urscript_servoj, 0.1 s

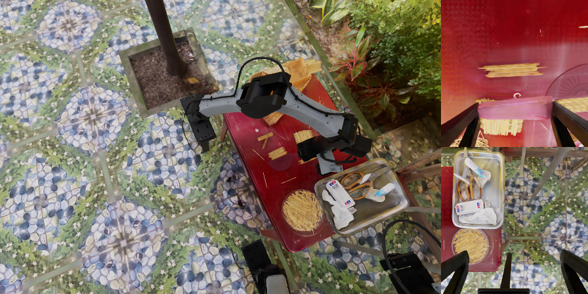R joints -12 78 98 -85 -5 -12, 276 -353 308, 44 0 -90, 1 -100 1, 98. L joints -42 134 114 -71 0 51, 334 9 51, -1 1 -100, -100 5 1, 74. Camera -49 -45 876, 10 23 -97, 92 -39 0
servoj([-0.2103, 1.3603, 1.7156, -1.4798, -0.0935, -0.2052]) # right
rq_move(0) # right
servoj([-0.7371, 2.3303, 1.9913, -1.2453, -0.0058, 0.8857]) # left
rq_move(62) # left

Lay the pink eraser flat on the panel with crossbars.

servoj([-0.7334, 2.3267, 1.9915, -1.2460, -0.0042, 0.8888]) # left
rq_move(72) # left
